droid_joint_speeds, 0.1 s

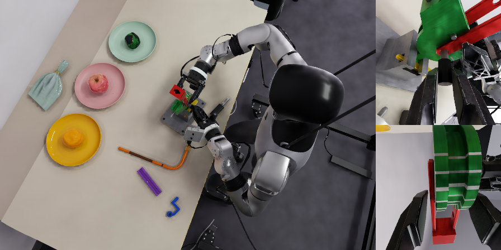R joints -74 -55 91 17 -94 29 -50, 308 -8 140, 12 98 -13, -99 12 1, 44. L joints -4 23 -22 -40 -89 19 34, 258 1 112, 77 -59 -25, -7 -47 88, 15. Camera 153 304 972, 12 -27 -96, -91 -40 0

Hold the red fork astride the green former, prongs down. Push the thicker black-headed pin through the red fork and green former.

[0.00, 0.00, 0.00, 0.00, 0.00, 0.00, 0.00, 0.45, -0.08, -0.02, 0.00, 0.06, -0.02, 0.00, 0.02, 1.00]
